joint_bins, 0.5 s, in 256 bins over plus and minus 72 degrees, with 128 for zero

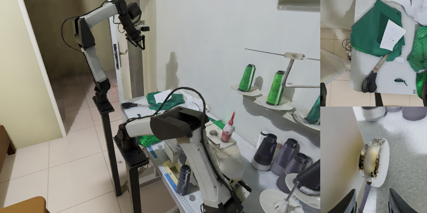R joints -79 146 94 -55 -63 -98, 225 -578 65, 85 30 -43, 25 -95 -18, 34. L joints 14 78 98 -84 7 11, 278 269 396, 45 -1 -89, 2 -100 2, 98. Camera -180 -806 659, 42 75 -51, 87 -49 0

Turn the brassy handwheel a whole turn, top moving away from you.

130 131 128 132 122 127 90 128 128 128 128 128 128 255
